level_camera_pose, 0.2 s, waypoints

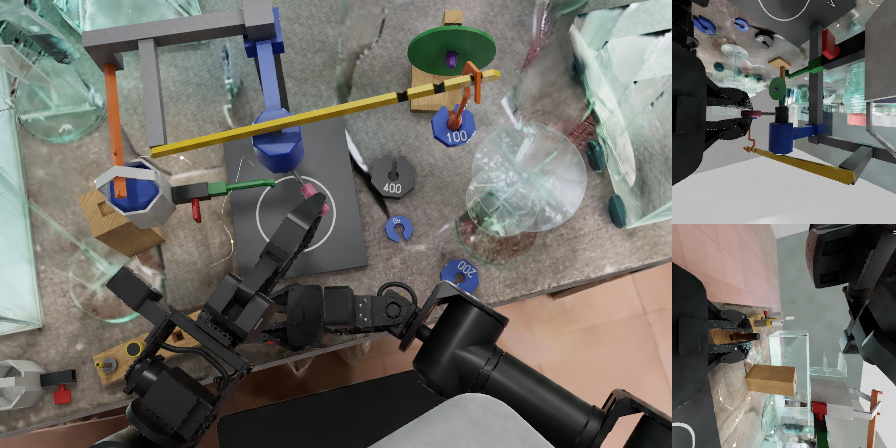R -173 902 77, -99 14 0, 0 1 100, 14. L -21 700 184, 57 0 82, 0 -100 -1, 12. Camera 977, 0 97 23, 100 0 0
R457726269401514500500501600014 L495675296557500582500400499012

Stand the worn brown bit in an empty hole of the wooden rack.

R457727269401515499499500600000 L495675296557500582501400499000
